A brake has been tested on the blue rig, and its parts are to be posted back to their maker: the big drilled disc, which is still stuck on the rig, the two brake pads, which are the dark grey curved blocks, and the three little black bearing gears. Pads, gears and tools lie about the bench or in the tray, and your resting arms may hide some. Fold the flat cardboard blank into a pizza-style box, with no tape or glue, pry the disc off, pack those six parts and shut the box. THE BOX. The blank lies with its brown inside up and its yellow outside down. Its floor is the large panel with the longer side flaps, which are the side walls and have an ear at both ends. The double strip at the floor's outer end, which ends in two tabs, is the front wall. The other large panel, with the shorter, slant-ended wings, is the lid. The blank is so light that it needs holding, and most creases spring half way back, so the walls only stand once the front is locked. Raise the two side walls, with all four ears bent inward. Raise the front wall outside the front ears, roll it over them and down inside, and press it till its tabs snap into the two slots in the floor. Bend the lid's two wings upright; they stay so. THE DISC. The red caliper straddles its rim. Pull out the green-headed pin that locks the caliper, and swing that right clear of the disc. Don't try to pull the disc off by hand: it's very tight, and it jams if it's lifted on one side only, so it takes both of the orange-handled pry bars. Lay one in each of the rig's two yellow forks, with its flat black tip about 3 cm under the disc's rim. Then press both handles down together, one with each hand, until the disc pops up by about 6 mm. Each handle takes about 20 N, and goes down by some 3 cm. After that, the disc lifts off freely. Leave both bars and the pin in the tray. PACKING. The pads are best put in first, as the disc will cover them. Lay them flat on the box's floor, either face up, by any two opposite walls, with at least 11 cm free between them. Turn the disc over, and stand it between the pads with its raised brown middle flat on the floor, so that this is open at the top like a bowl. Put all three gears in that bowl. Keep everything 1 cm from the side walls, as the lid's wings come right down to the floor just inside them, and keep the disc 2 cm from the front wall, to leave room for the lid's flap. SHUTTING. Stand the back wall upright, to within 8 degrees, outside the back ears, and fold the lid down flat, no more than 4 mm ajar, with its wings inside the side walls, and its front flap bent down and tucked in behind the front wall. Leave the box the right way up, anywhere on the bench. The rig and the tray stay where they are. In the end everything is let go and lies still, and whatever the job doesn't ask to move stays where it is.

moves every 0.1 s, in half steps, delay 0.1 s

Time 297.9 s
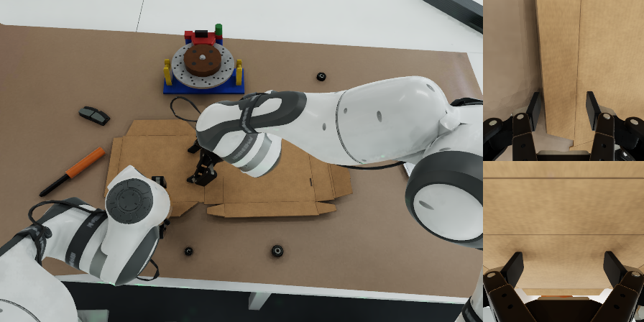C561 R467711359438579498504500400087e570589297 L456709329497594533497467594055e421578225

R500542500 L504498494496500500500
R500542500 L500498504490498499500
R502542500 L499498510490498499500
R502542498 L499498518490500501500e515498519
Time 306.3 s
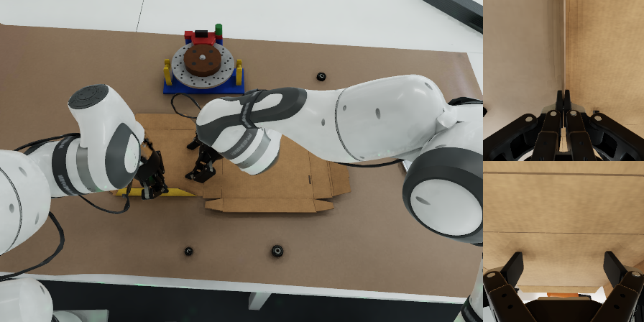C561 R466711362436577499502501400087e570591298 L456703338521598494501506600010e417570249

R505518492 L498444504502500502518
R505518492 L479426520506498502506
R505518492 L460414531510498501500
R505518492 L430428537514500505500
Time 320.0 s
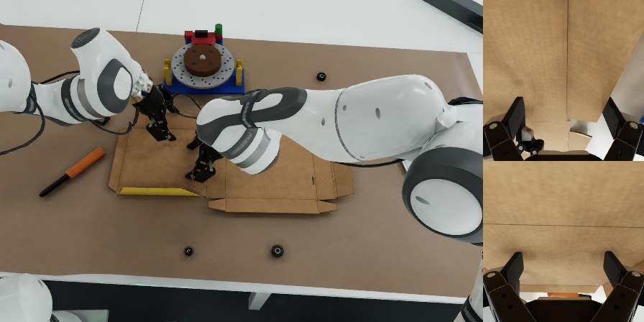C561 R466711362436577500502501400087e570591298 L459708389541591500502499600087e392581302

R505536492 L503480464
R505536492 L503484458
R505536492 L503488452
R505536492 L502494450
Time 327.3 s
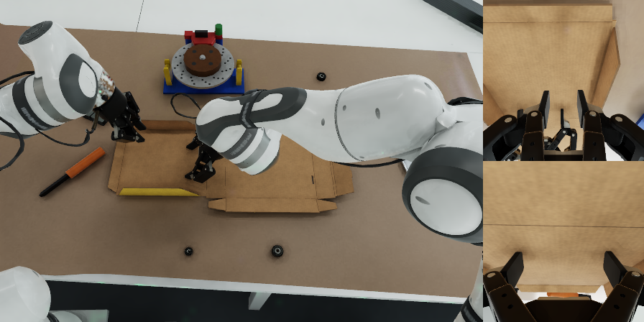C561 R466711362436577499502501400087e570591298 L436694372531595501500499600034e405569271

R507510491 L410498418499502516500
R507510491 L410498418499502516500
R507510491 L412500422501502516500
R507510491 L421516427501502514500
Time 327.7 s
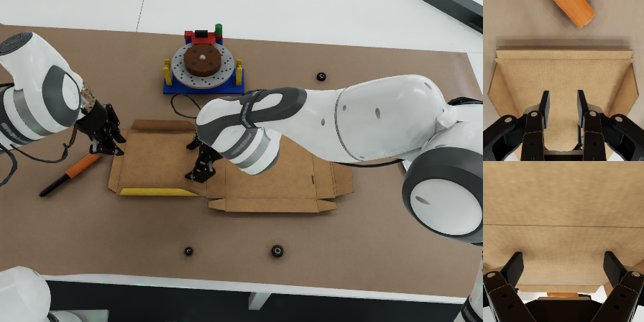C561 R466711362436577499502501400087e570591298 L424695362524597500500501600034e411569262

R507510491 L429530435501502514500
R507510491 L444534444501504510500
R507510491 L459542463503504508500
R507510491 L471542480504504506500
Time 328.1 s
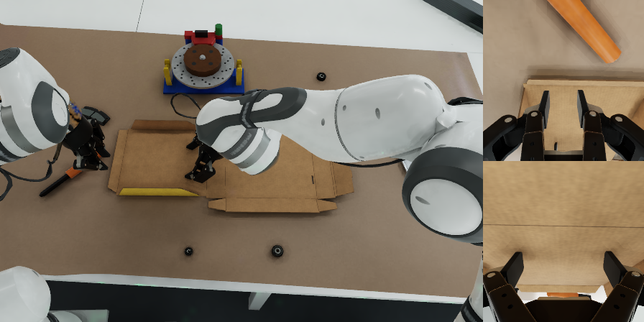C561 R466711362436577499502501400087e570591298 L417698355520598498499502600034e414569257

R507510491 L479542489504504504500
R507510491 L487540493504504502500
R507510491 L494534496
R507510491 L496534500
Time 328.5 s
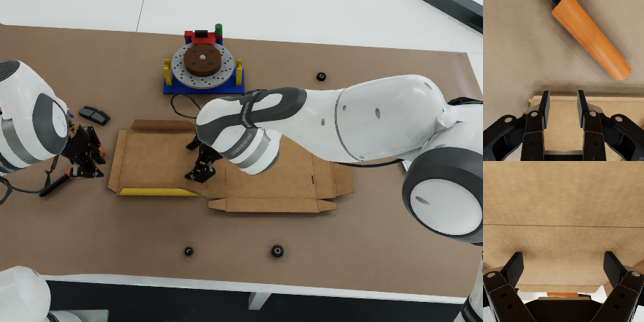C561 R466711362436577499502501400087e570591298 L414703352517599499499501600034e414569257

R507510491 L498534502
R507510491 L500536504
R507510491 L500538504
R507510491 L500538502
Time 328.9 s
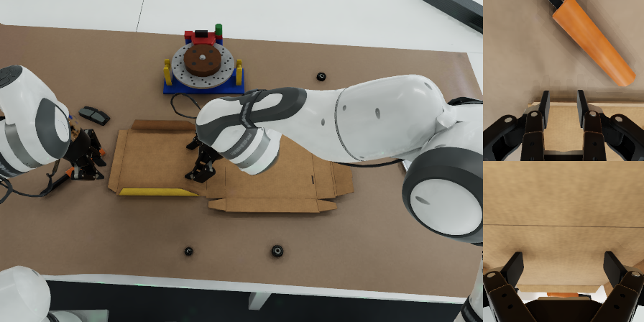C561 R466711362436577499502501400087e570591298 L414705352517599500499501600034e413569259

R507510491 L500534502
R507510491 L500526502
R507510491 L498520502
R507510491 L498516502502506500500
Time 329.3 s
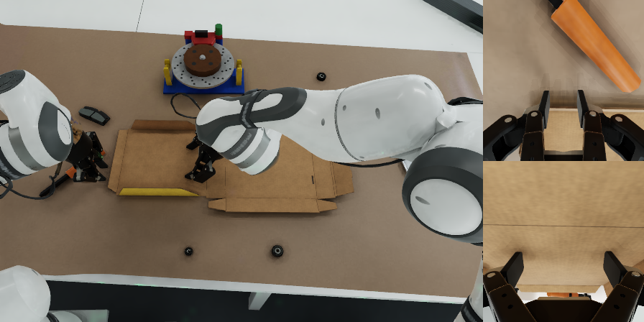C561 R466711362436577499502501400087e570591298 L414707352517599499498501600034e411569261

R507510491 L498516502502506500500
R507510491 L498514502502506500500
R507510491 L498514500
R507510491 L500510500
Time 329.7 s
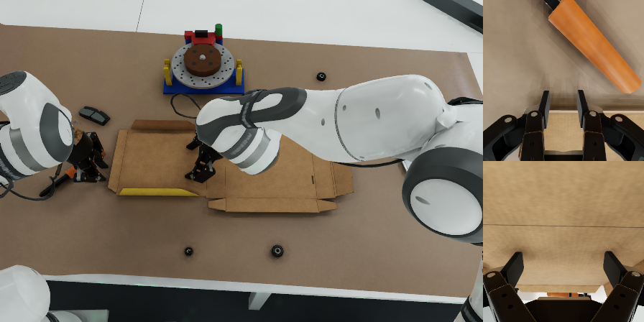C561 R466711362436577499502501400087e570591298 L414708352517599500500500600034e411569262

R507510491 L500506500
R507510491
R507510491
R507510491
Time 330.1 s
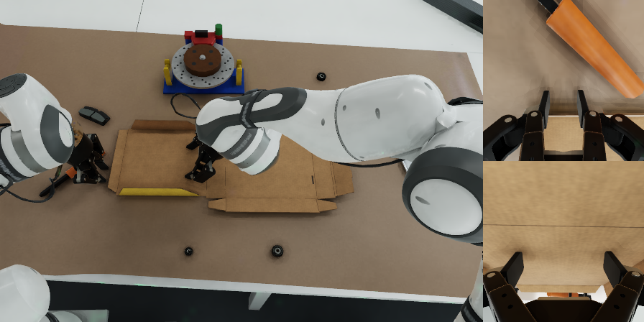C561 R466711362436577499502501400087e570591298 L414710352517598499501500600034e410569264

R507510491
R507510491
R507510491
R507510491
R507510491
R507510491
R507510491
R507510491
R507510491
R507510491
R507516491 L504498502
R507524491 L508498501
R507530491 L512498501
R507538491 L514498499
R507536491 L514498499
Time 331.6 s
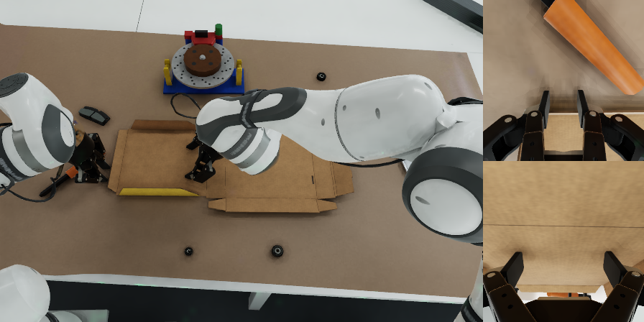C561 R466711362436577499502501400087e570591298 L415709353518598500502500600034e410569264

R507536491 L516498499
R507536491 L514496499
R507536491 L516492499
R507536491 L518488499
R507536491 L522486500
R507536491 L526482500
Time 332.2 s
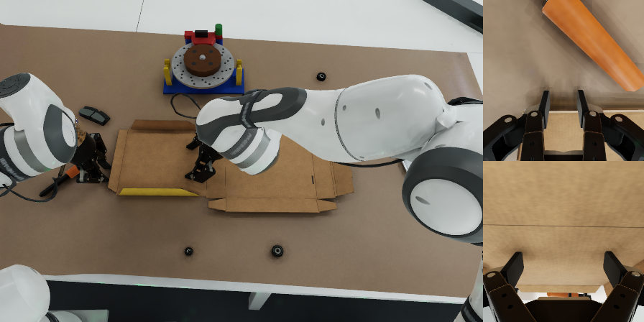C561 R466711362436577499502501400087e570591298 L416709353518598500502500600034e411569264

R507536491 L528480498
R507536491 L532482496
R507536491 L534484494
R507536491 L538488493
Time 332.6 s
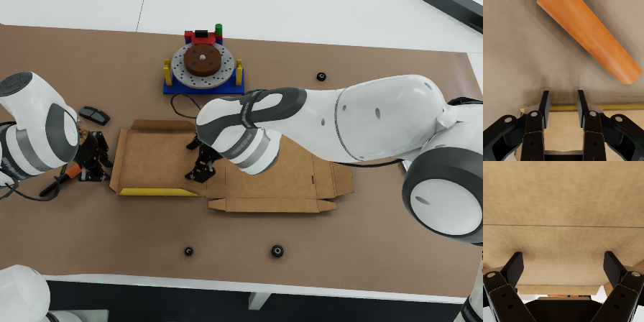C561 R466711362436577499502501400087e570591298 L417708354518598501502499600034e411569263

R507536491 L539492491
R507536491 L539496491
R507536491 L537500491
R507536491 L531500490
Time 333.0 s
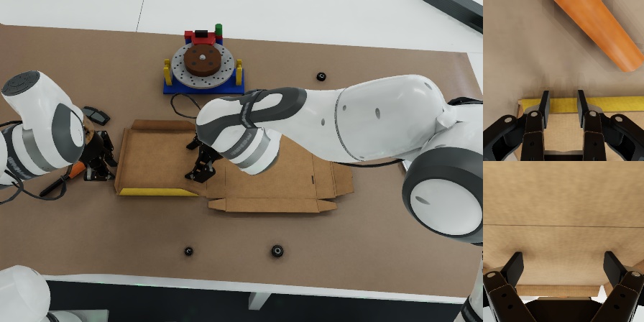C561 R466711362436577499502501400087e570591298 L421708354517598501502499600034e412569262

R507536491 L527500490
R507536491 L523500490
R507536491 L521500490
R507522491 L513472491
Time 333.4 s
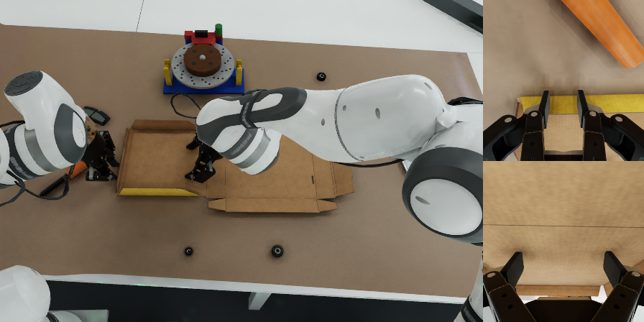C561 R466711362436577499502501400087e570591298 L421708354517599501502499600034e412569262

R507506491 L503444492
R507508491 L499438492
R507508491 L495440492
R507508491 L491452493
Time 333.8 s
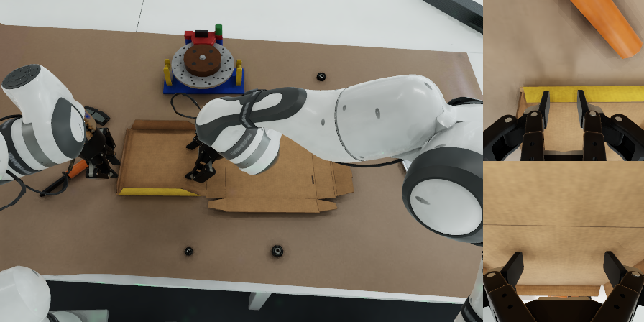C561 R466711362436577499502501400087e570591298 L423703354518598500502500600034e414569259

R507508491 L487464489
R507508491 L483468491
R507508491 L483472491
R507508491 L485476493
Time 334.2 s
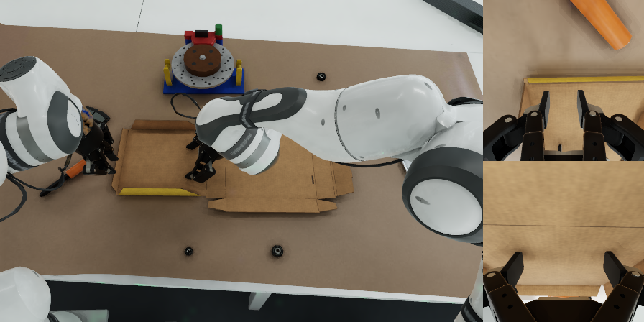C561 R466711362436577499502501400087e570591298 L422699354517598500502499600034e416570254

R507508491 L487482491
R507508491 L489486491
R507508491 L489488491
R507508491 L489490491
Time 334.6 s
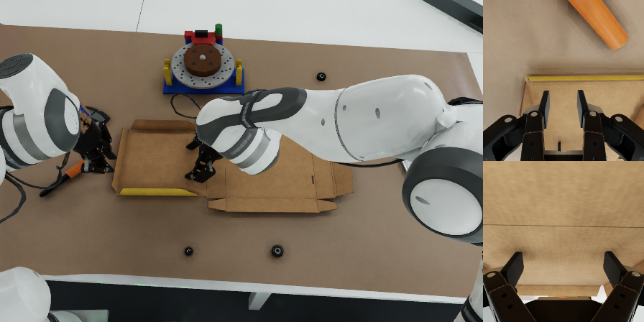C561 R466711362436577499502501400087e570591298 L422698354518598500501499600034e417570253

R507508491 L489490491
R507508491 L489490493
R507508491 L492492495
R507508491 L494496496
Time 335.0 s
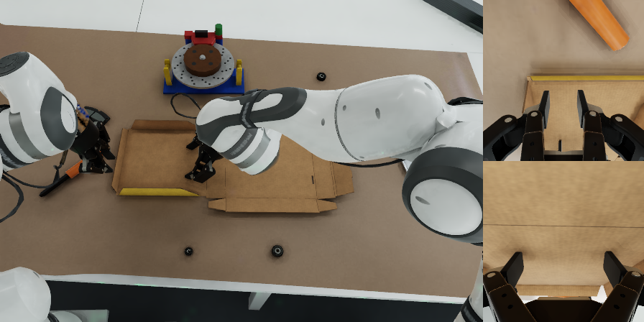C561 R466711362436577499502501400087e570591298 L421697353518598500501500600034e417570252

R507508491 L496500496
R507508491 L496504496
R507508491 L496506496
R507508491 L496506496
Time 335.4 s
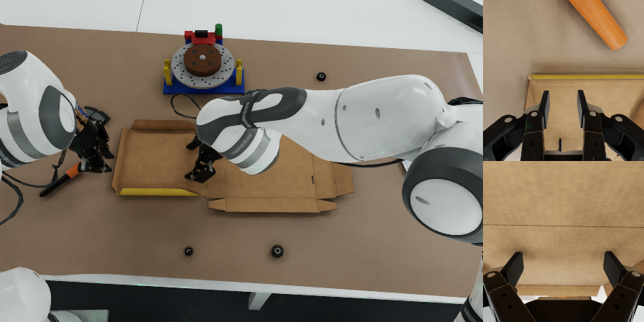C561 R466711362436577499502501400087e570591298 L421696353518598500501500600034e418570251

R507508491 L496506498
R507508491 L498504500
R507508491
R507508491
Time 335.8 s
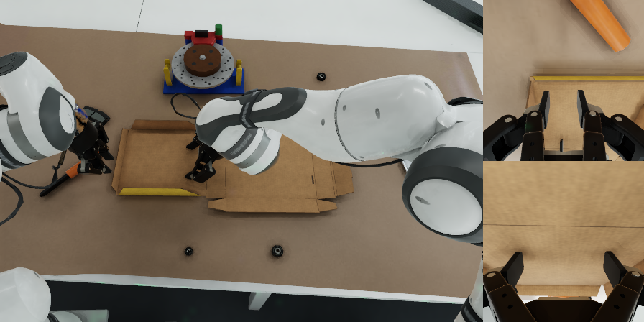C561 R466711362436577499502501400087e570591298 L421696352518598500501500600034e418570251

R507508491
R507508491
R507508491
R507508491
R507508491
R507508491
R507508491
R507488491 L522490521502500496540
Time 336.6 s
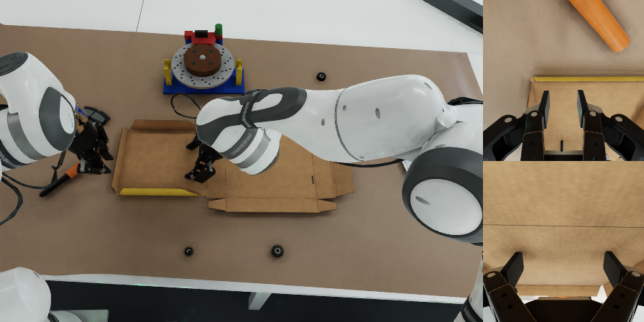C561 R466711362436577499502501400087e570591298 L421696352517599500501500600034e418570251

R507466491 L543480539501500490540
R507448491 L564470554499500486540
R514432493500496496500 L583470562499498482539
R520418493502496494500 L595474563494496478526
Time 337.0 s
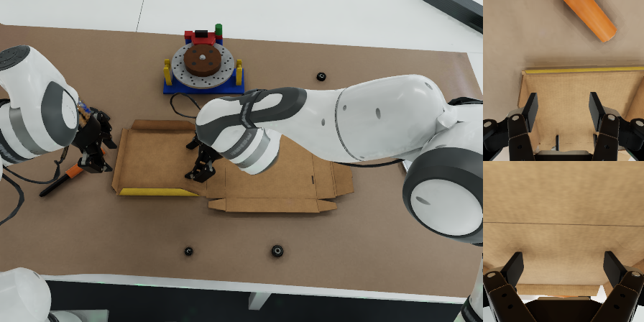C561 R466710362436577499503501400087e570590298 L424693356518598502503497600068e417570252

R525410490502496494500 L601480561492496476513
R547426487503490490500 L606488557490496475500
R567444483505482486500 L610494554490496475500
R581460484507478483500 L612498552492494476500
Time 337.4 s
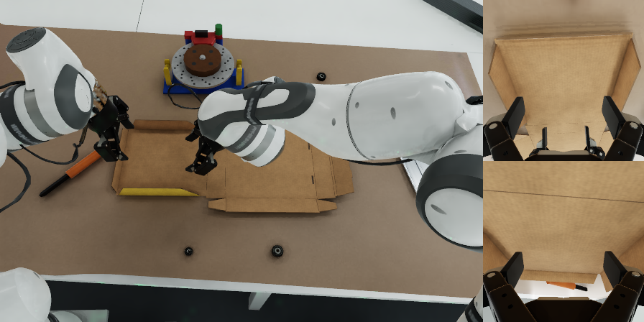C561 R468702363437578499507504400087e572586294 L436689364524597502503497600087e414569258

R591472488509476481500 L612502552492494476500
R595476487513472481500 L612504552494494478500
R597476487513470483500 L610504550494496478500
R599476487515468483500 L610504550495496480500
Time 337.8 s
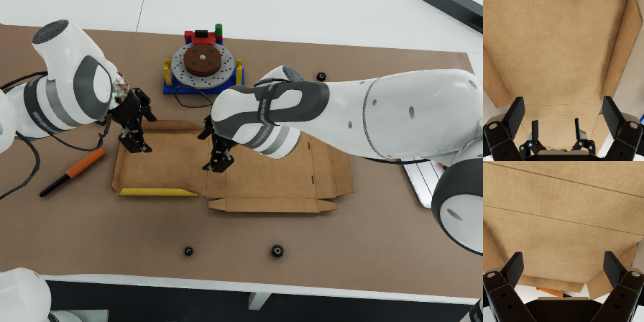C561 R478701363444583496520509402087e575582291 L450689369532595502503497600087e410569267

R601474487515468483500 L610504550493496480500
R601474487515468483500 L610504550493494480500
R599472485515468481500 L612504552492494478500
R601472485515468481500 L614504554494494478500
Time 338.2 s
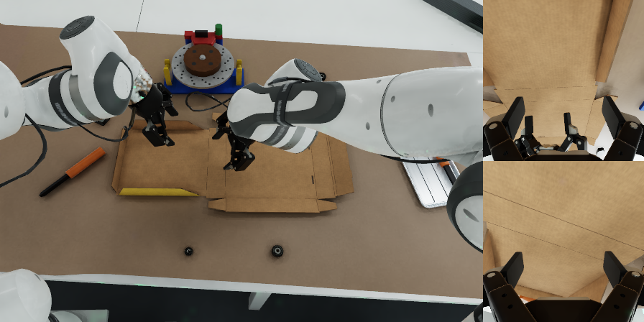C561 R490702364451587494536514408087e578580288 L463689375536593501503497600087e405570277

R599472485515468481500 L612504552492494478500
R599474487515468483500 L612504552492494478500
R601474487515468483500 L612504552492494478500
R601474487513470483500 L608504554492494478500
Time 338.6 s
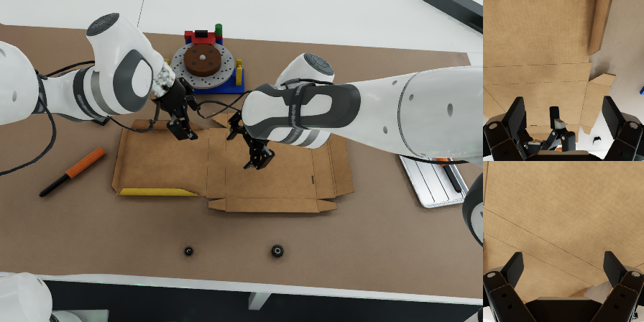C561 R502702364459591494551518416087e581577286 L478690380542591501503497600087e400574288

R601474487513470481500 L606506557492494478500
R601474487515470481500 L604506557492494478500e503556592
R601474487515470481500 L602508557493494480500e510558587
R607474486517466481500 L600520555493494482500
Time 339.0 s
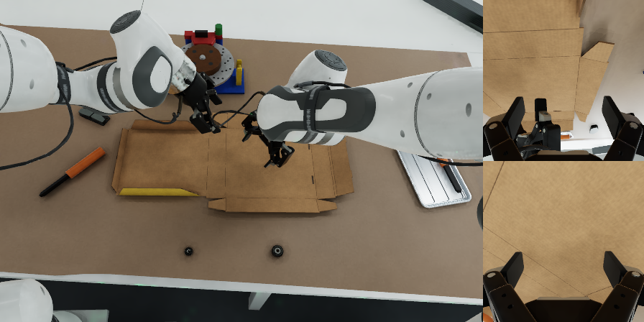C561 R514703365467594495565519427087e583575283 L492690385549587501503497600087e400579299

R613474486517464479500 L598532555493494482500
R599472485515470481500 L580534548493494484500
R595472485515470481500 L559556542493494488500
R585474486515472483500 L541568537493492490500
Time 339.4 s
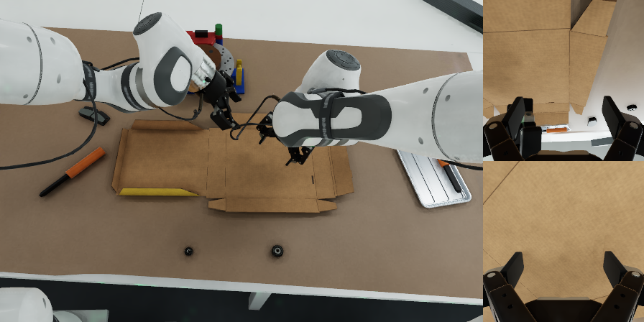C561 R526703365475597498578519441087e586573280 L504693389554584500504497600087e402586308

R571474487513476485500 L526562530493492492500
R553484488517472483500 L520558525494492494500
R537490489519468481500 L514550523496494494500
R525490490517474485500 L510536521496494496500
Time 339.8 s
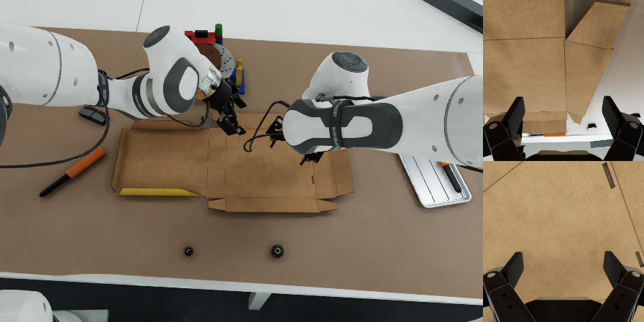C561 R534704365483598500588516454087e587572278 L507701391556583500503498600087e404592314

R515494491519470485500 L507524520496494496500
R512496493523466482500 L507514520496494496500
R510500493525462480500 L507506520498494496500
R508502493523464480500 L507506520498494496500
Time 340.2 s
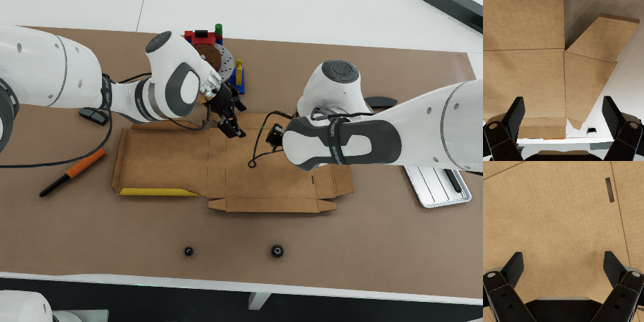C561 R536706364491599508596510474087e587572277 L508704391556583499503499600087e404594316

R508500493519470485500 L507506518498494496500
R508500497519474485500 L505506518496494496500
R510500501519474485500 L505506516496496496500
R510502503519476485500 L505506512496496496500
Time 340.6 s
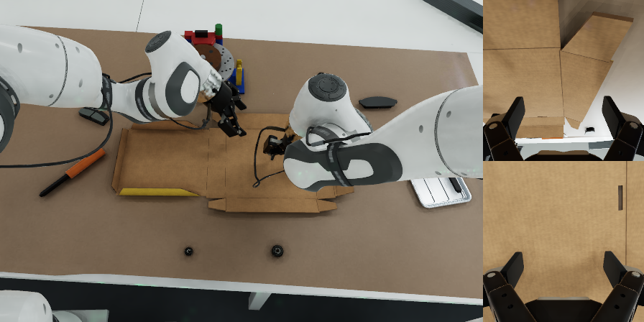C561 R536708364497599514599505491087e586572277 L508705392556583500502499600087e404594317

R506498502513486491500 L504504506
R504496502510496495500
R504492504506502498500
R506490506506504500500 L500494496
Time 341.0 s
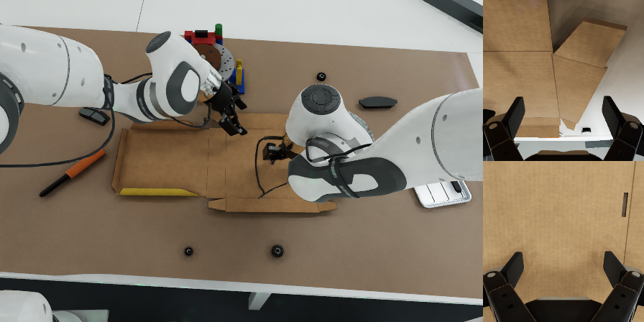C561 R537710363500598518600500502087e586572277 L509706394558582500500500600087e404596318

R506488506506506500500 L500494496
R506488506506506500500 L500496494
R506490502504506500500 L500496494
R504490498 L498496496
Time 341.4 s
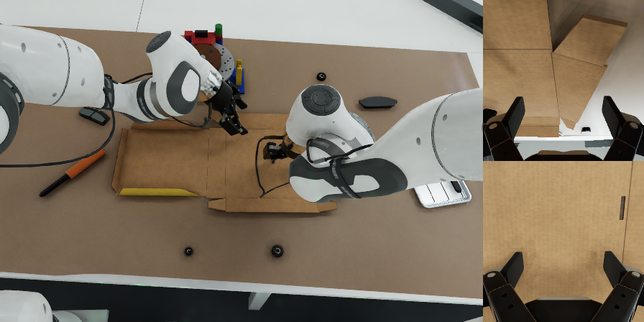C561 R537709364500598520600500501087e586572277 L509706394558582500500500600087e404596318

R502492498 L496498496
R504492496 L496498496
R504492496 L496498496
R504492496 L496498496
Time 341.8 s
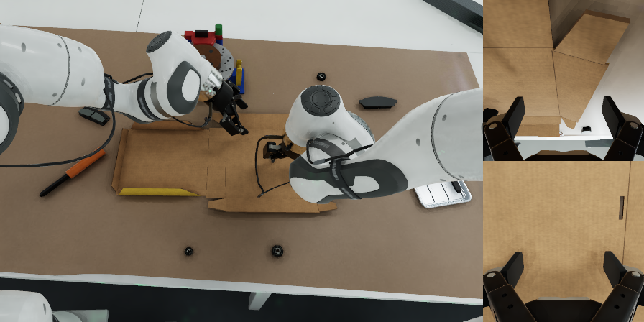C561 R537709364500598520600500499087e586572277 L509706394558582500501500600087e404596318

R504492498 L496498496
R502494498 L496498496
L496498496
L496498496
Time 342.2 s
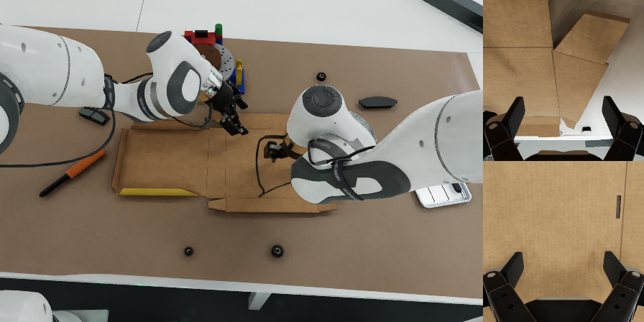C561 R537708364500598521600500499087e586571276 L509706394558582500501500600087e404596318

L496498496
L496498496
L496498496
L496500496
L496500498
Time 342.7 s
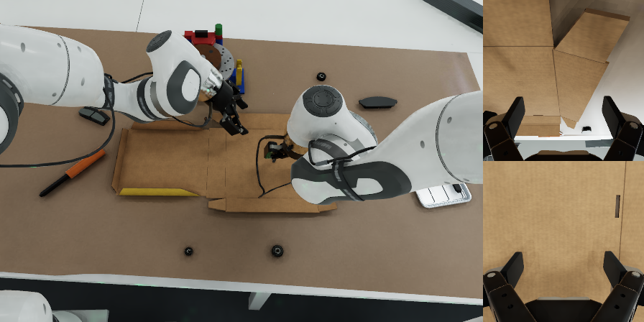C561 R537708364500598521600500499087e586571276 L509705394558582499501500600087e404596318

L496502498
hold
hold
hold
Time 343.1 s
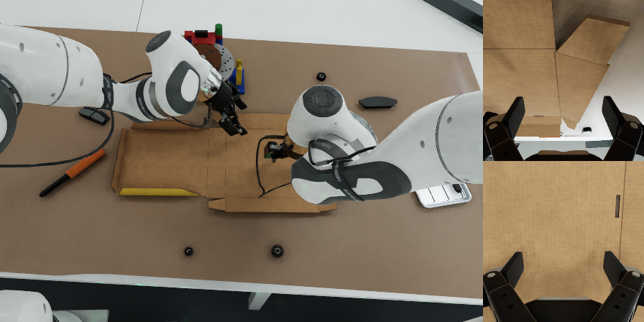C561 R537708364500598521600500499087e586571276 L508705393557582499501500600087e403596318

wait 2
R500512502 L502510502
R500520502 L502518502
R502528504 L504526502
R500526504 L504524506
R500524506 L505528508
